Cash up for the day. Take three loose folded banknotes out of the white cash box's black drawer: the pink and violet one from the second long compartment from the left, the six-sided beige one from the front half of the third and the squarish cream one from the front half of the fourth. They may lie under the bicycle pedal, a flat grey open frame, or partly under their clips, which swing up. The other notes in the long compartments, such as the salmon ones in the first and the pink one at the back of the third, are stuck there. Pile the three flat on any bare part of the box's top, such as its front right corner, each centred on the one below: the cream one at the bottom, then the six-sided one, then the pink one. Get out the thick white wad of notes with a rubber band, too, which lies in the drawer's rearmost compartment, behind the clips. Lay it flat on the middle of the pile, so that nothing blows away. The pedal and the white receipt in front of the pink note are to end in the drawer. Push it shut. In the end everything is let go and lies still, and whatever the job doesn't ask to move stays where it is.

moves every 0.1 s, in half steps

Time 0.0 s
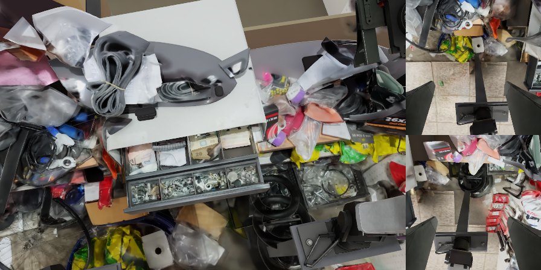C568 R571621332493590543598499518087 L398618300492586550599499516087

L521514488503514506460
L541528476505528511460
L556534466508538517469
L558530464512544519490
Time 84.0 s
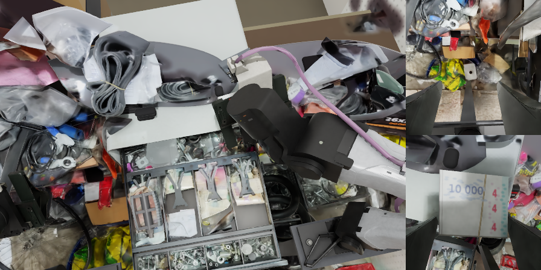C568 R514651319474563573592495538086 L412645277490567574598495517068

R503460492507500509500
R504440480509500511500
R502440458513496507500
R492440443518492504500
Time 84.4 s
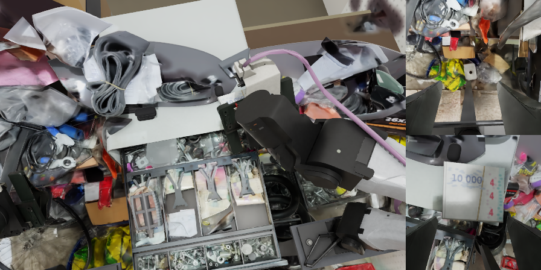C568 R516647314470561574591495541086 L412645277490567574598495517068

R489460430521490496500
R491474431521490490500
R493482435521492488500
R495486437521492488500
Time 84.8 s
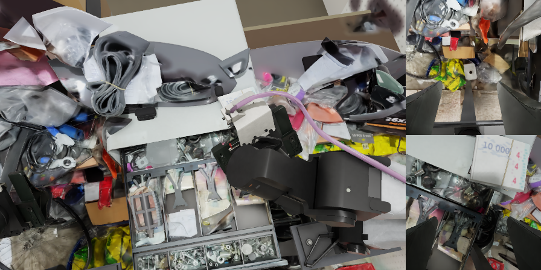C568 R514646301467559573585485550086 L412645277490567574598495517068

R491486435523494490500
R487488434523494490500
R483488434523492492500
R479486431523492496500
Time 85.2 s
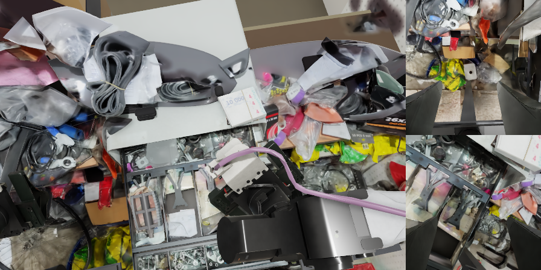C568 R515648287467558575576469557086 L412645277490567574598495517068

R477486431520492498500
R475488429520490498500
R474492425518488498500
R474492439516490504500
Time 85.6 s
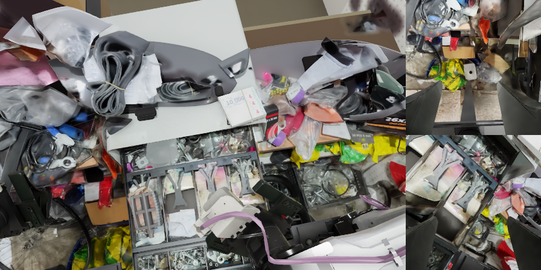C568 R514650275467555577564453561086 L412645277490567574598495517068

R475496435514486501500
R477498427517482494500
R478496443514484497500
R478502439515484495500
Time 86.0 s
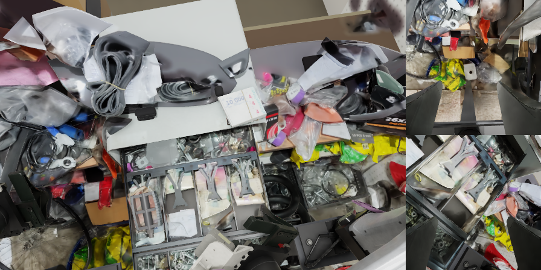C568 R513652264465552578553443563086 L412645277490567574598495517068

R483502432515480490500
R480502442513482493500
R483506436513480491500
R485506428514478485500
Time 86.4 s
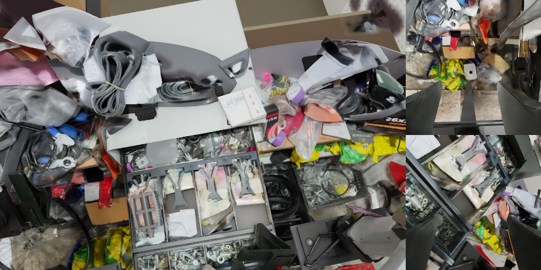C568 R512653254461549578541434563086 L412645277490567574598495517068

R487508436511482489500
R491516435507484489500
R493518433503484492500
R493518433503484494500
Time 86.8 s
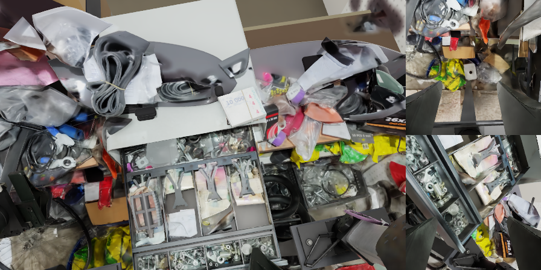C568 R511656244457549576530428563086 L412645277490567574598495517068

R496522443500490496500
R495520451500494500500
R497520455
R498518462498496502500
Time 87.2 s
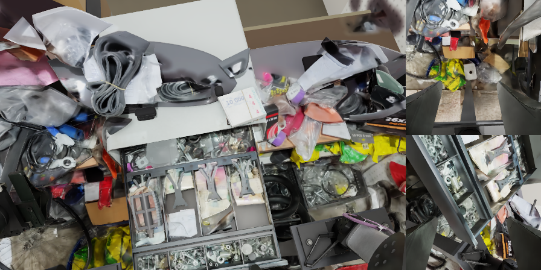C568 R511660238456550575527428564086 L412645277490567574598495517068

R498514466
R495512469
R495512469
R495512471
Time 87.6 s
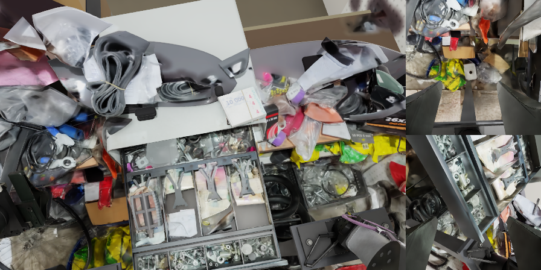C568 R511662235456550574527428564086 L412645277490567574598495517068

R495512471
R497510474
R496506477
R496504481
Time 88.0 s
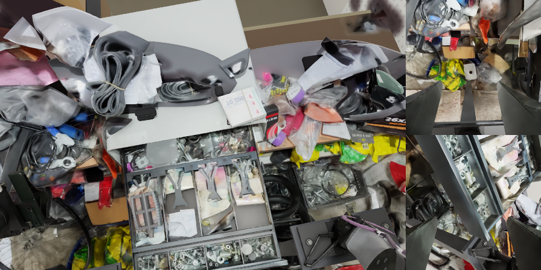C568 R511663233456551574527429565086 L412645277490567574598495517068

R495502485
R497502488
R497502488
R497502488
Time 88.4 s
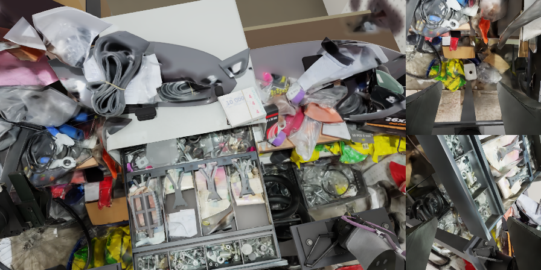C568 R511663233456551574527429565086 L412645277490567574598495517068

R497500490
R497500494
R498498498
hold
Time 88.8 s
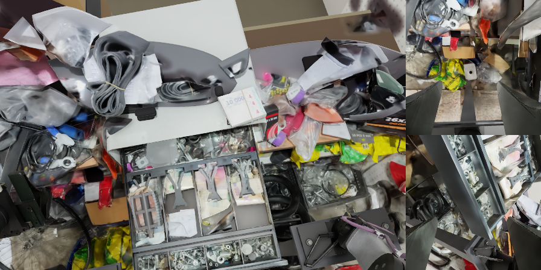C568 R511663232455550574526429565086 L412645277490567574598495517068

hold
R496520502502498498460
R496540502506498497460
R495556506509498495460
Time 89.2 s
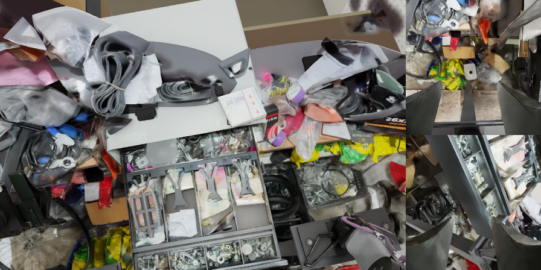C568 R510667230455551573527429565043 L412645277490567574598495517068

R499564514513498493460
R499554524513496493460
R498544534513496493481
R494524556513498493500
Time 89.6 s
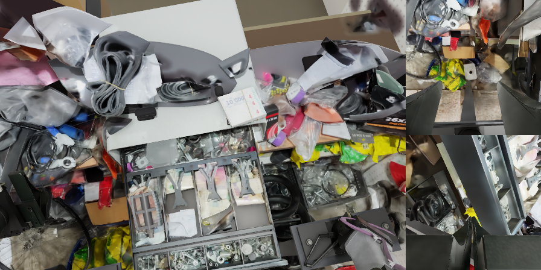C568 R510676232455549574525427564000 L412645277490567574598495517068

R490510573513500495500
R486498593512504497500
R484484597510506501500
R485476583508504503500
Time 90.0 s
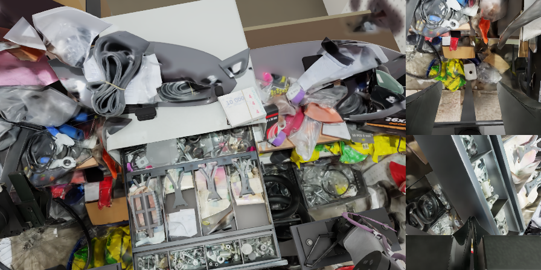C568 R509679241458548577527425561000 L412645277490567574598495517068

R487476589514506501500
R482474617524508499500
R480474633530510499500
R481468643534510500500
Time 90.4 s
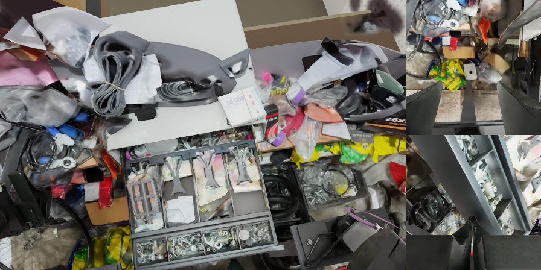C568 R506679250462551577533429563000 L412645277490567574598495517068

R481466643536510500500
R486464635536508498500
R488462635538508498500
R488458637538510498500
